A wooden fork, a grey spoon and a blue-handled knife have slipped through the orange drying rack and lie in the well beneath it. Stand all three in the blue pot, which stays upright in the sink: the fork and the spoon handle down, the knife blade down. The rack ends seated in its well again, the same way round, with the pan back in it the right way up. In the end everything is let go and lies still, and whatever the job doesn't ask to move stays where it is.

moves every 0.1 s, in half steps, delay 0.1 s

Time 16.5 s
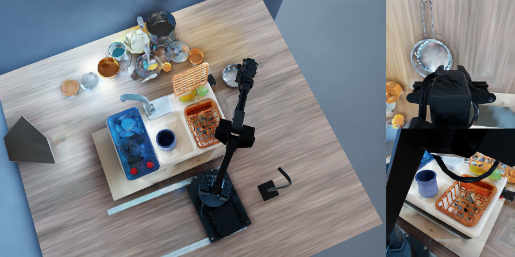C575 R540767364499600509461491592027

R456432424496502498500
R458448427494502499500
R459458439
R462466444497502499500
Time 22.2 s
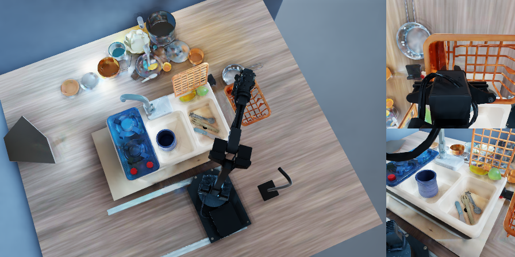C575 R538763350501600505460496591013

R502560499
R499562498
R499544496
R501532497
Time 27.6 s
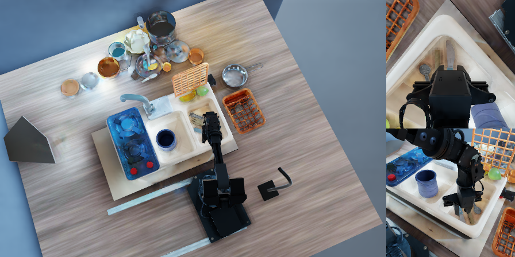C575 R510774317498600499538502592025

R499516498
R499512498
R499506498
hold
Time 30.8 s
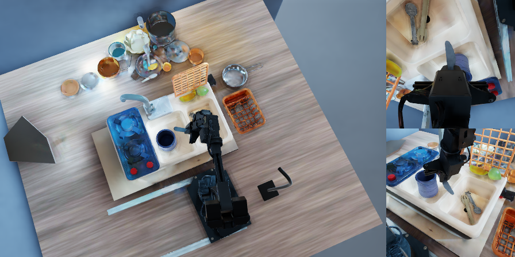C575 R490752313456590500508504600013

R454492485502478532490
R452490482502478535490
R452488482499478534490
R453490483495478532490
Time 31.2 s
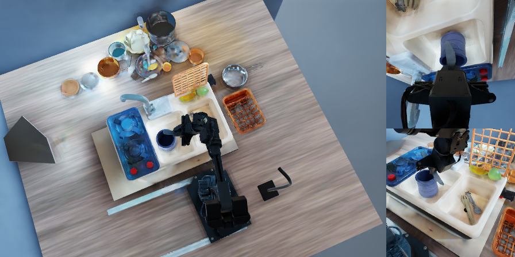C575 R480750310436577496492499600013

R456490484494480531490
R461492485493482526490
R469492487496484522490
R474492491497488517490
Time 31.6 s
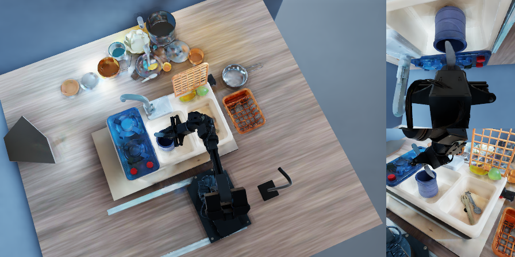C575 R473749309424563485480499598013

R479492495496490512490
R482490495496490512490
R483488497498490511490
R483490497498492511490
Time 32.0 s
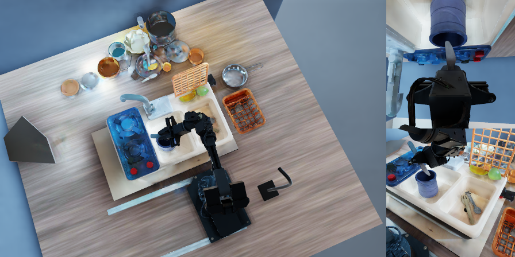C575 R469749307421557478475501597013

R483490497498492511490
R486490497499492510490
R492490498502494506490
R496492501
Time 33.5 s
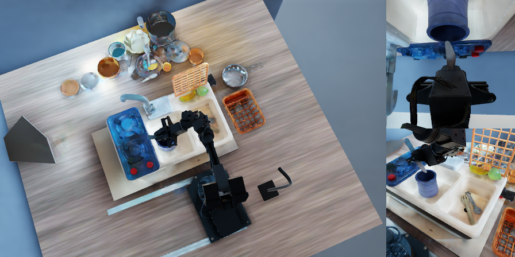C575 R467748307418551474468497595013

R516558506
R513554506494506499490
R512550504497506499490
R513552501
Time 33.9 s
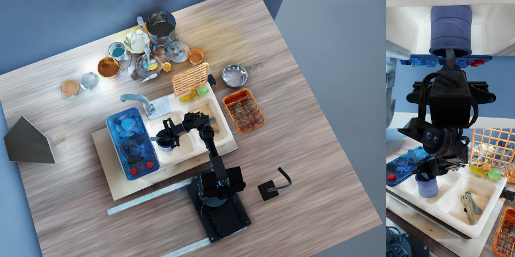C575 R468757307417549473467497594013

R508532502496504498514
R506514501496504498511
R503506501499504498508
R503506501
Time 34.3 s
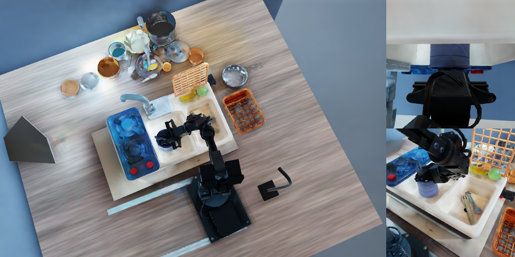C575 R469761307417549473467498595022

R506506501
R506506501
R528466510501504494500
R552424520502506492500
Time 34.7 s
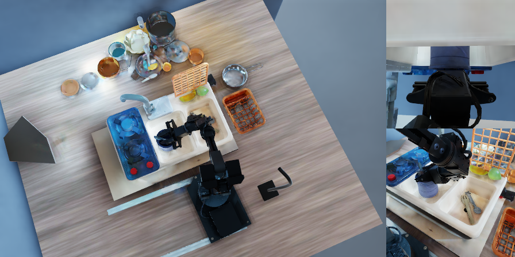C575 R471761307418551473469501595022

R555438528508512483500
R546474529511518473500
R539494522506520469500
R536498522508522468500
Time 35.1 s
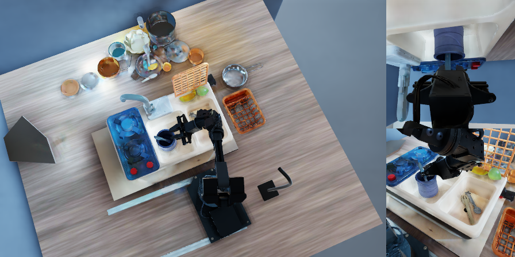C575 R481753311425564482479503598022

R535502520508522468500
R533500521506522469500
R531500520503520469500
R528500517503520469500
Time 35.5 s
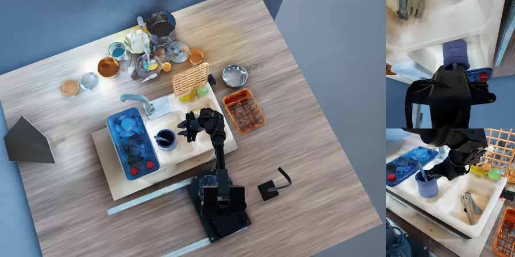C575 R487755314438578492493504600022

R529500519503520469500
R532498519502520467500
R531502520500520468500
R531506520499520469500
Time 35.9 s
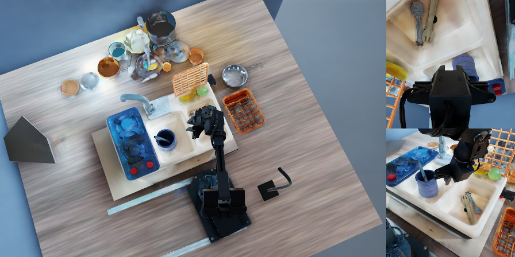C575 R495756318460592501513505599022

R531506518497520471500
R531504518496518469500
R531510518493518468500
R531514518493520471500
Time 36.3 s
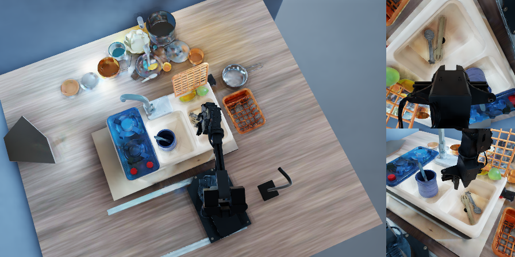C575 R503757322482598503529503596022

R528536513490518475500
R524552508490514478500
R517546503493510483500
R508538502497506492500
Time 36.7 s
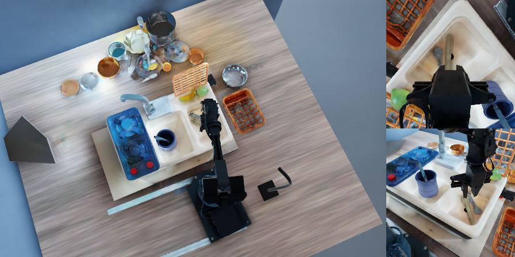C575 R508764325497600500540501592022

R503538498
R503536498
R503528498
R503524498
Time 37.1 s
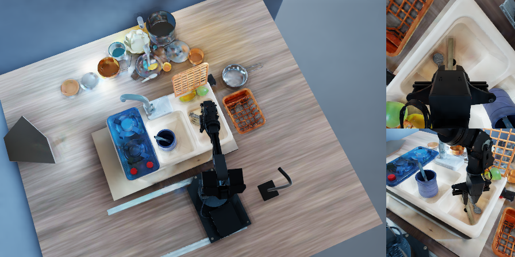C575 R508771325498600500540501592022

R503520498
R503516498
R503516498
R503516501
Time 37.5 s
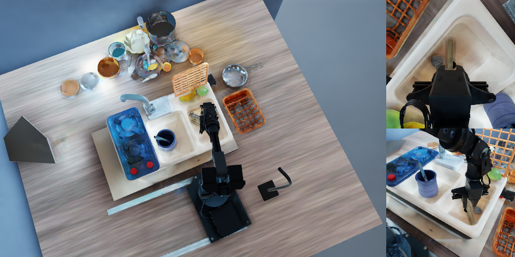C575 R508774325498600500540501592022

R502516499
R502510496
R502504499
hold
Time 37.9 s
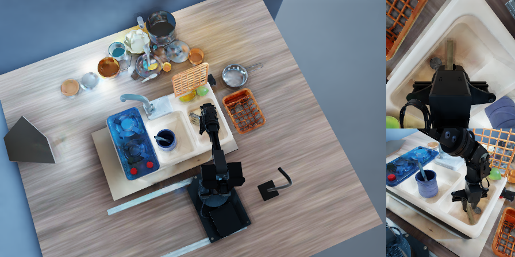C575 R508776325498600499540502592022

hold
R498504504498498494500
R492506510496498491500
R495512503497500492500
R497518492
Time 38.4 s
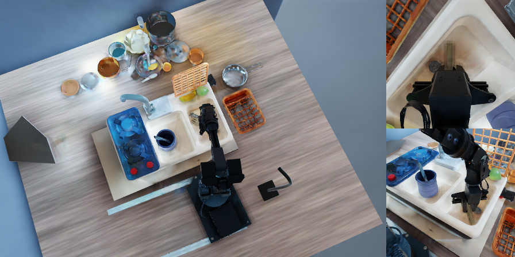C575 R508778324502600496540503592022

R501516494
R501512502
R501508497500500500478
R501504497500500500478
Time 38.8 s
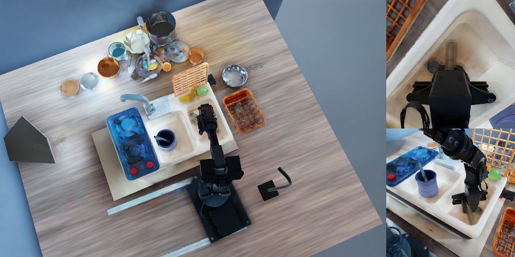C575 R508780325502600498540501592017

R501502497500502500484
R501502497500502500484
R500502500500500500484
R499486506
R498472511
R497432509
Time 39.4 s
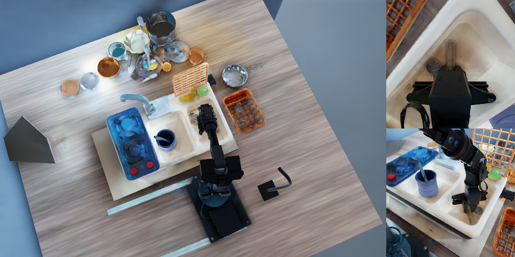C575 R508780324503600495540503592017

R498402504
R489384505508498504490
R481388501509494511490
R467426491512486521490
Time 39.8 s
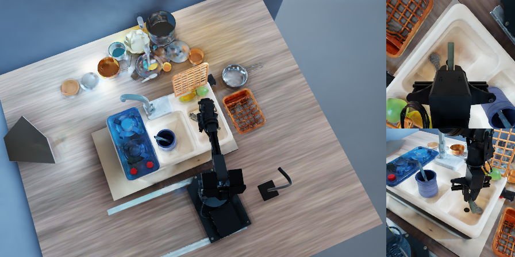C575 R507760324501600495540504592017

R462460482513480527490
R459478479512478528490
R458482480510478529490
R459486482508480530490
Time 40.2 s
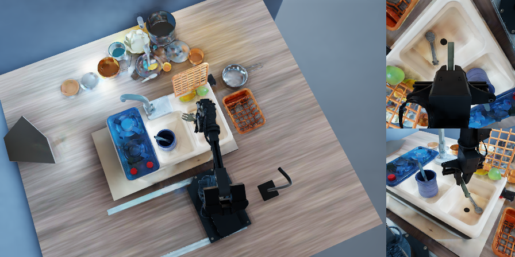C575 R499754321480598502525503597017

R459488482508480530490
R462486482507480529490
R464486483506480530490
R462488480504480531490
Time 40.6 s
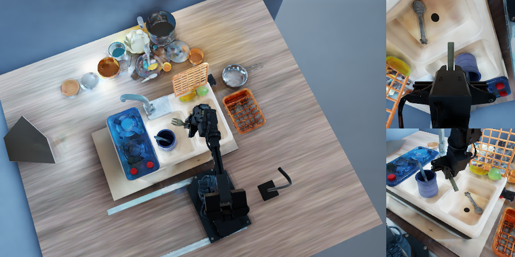C575 R490752317459591502509502600016

R457488476503480529490
R456490474501480531490
R457492478501480531490
R457492478500478529490
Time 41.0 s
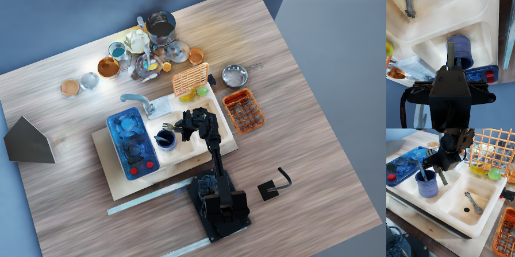C575 R482751314440580498496500600016

R458490477498478530490
R476494485496486519490
R478494486496488515490
R473490485496484519490
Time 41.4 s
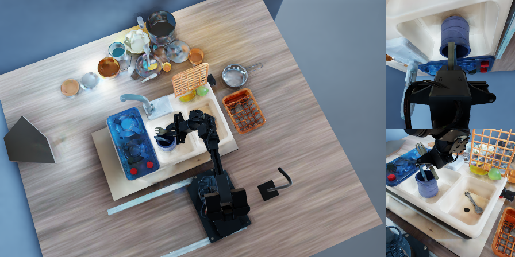C575 R476749311429569492486498599016

R474492483496484519490
R485496488496490512490
R486496490497492509490
R485494488496490512490
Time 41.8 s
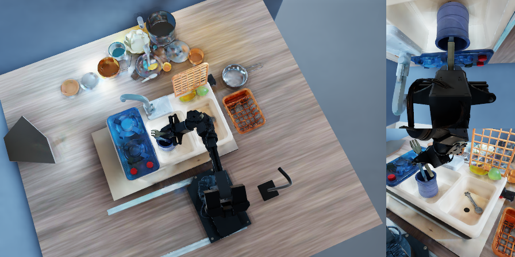C575 R472748309423562485479497598016

R485494488496490512490
R484494491495490511490
R483494490496490512490
R485494488498490511490
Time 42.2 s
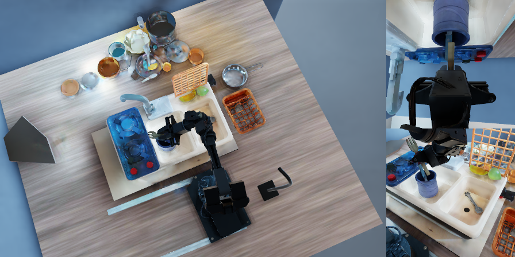C575 R469748308420556480474498597016

R493494493499494506490
R497496495
R498496497
R498496497
R498496497
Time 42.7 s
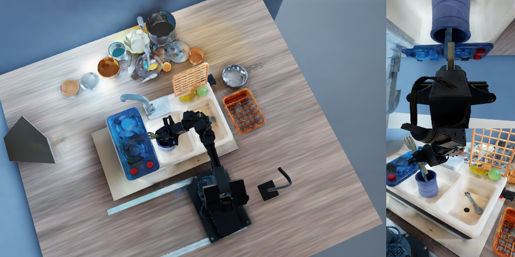C575 R468748307419555478472498596016

R496496498
hold
hold
hold
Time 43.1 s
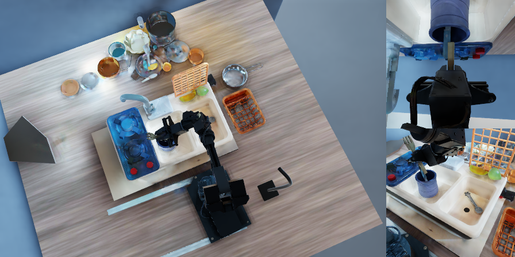C575 R468748307419554477472498596016

hold
R506518506498500504490
R515540512493498507490
R517550510491500504490
R513548508494504502490
R511544505
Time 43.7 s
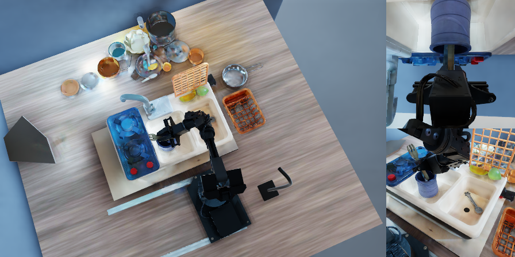C575 R469754307418550472467499594016

R512544504
R508528504499504498514
R504512502498504497509
R502504503501504497506
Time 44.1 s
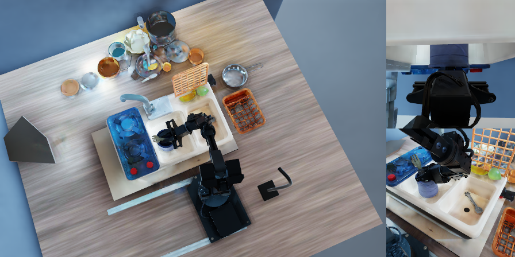C575 R470760308418549471467500594025

R502502503
R502502503
R502504503
R529462514501504494500
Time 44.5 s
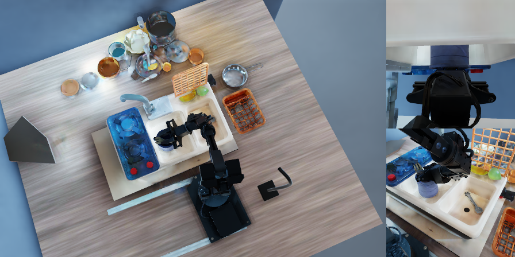C575 R470761308418549472467500595025

R556420525502504492500
R557440531509510482500
R547476538514514471500
R540498531510514464505
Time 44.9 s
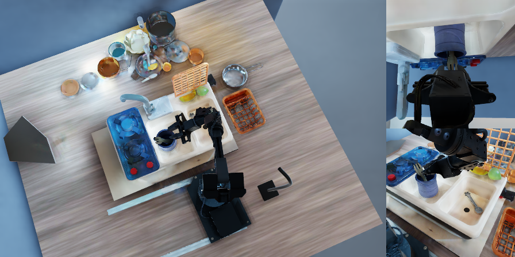C575 R480753312423559476473505596025

R538502532510516464505
R533502528508516466500
R531502528508516466500
R532504529508516466500
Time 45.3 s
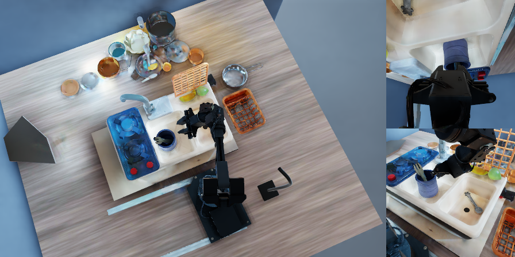C575 R488754317439578487487506599029

R533504531505516465500
R533504531505514465500
R534506533504514466500
R533506531501514466500
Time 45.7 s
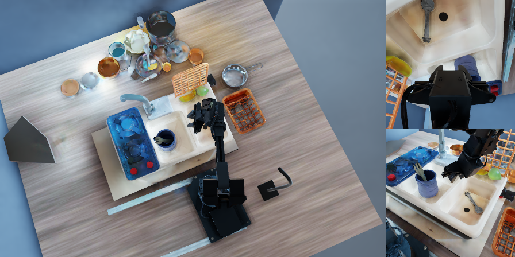C575 R496755323460592496501505600029

R533506531500514464500
R532508529500514464500
R532514529499514467500
R529536522497512471500
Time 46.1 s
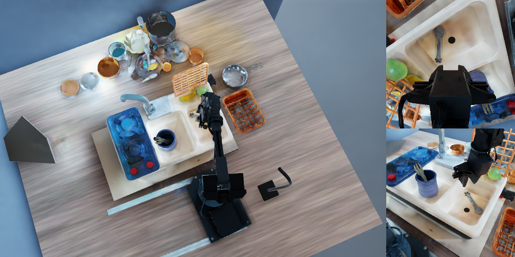C575 R504758328485599497514505599029

R524554515497512473500
R517548508496508479500
R508540504498502489500
R504540499
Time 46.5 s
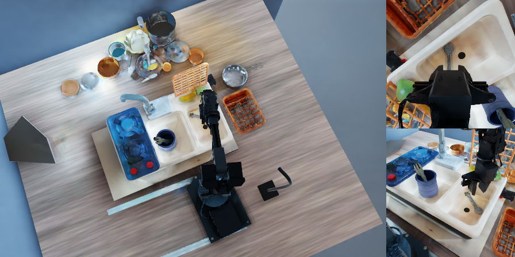C575 R507765332498600499521502598029

R503536498
R503530498
R503524501
R503520501
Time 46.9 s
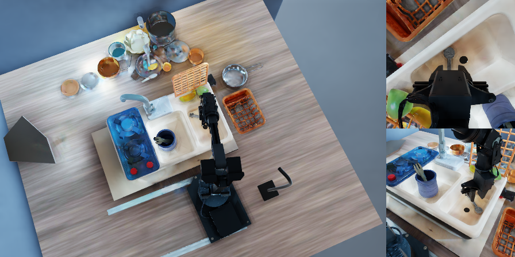C575 R507771332498600498521502598029

R503518501
R503518498
R503516498
R503516501
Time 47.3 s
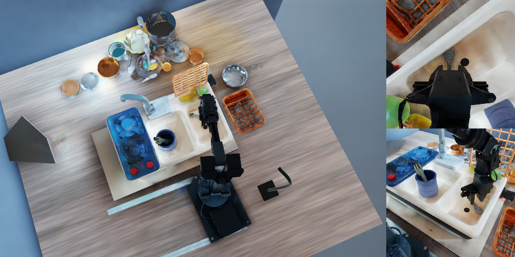C575 R507775332498600498521502598029

R503510501
R502506499
hold
hold
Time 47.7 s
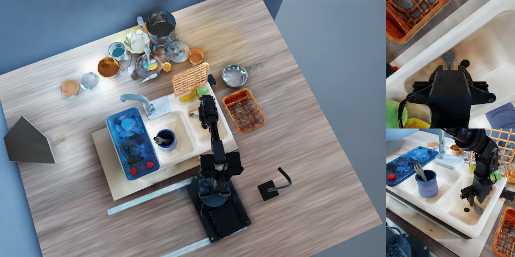C575 R507776332498600498521503598029

R497510499499496496500
R493516497499494491500
R495516496498498494500
R496514498
R502514499
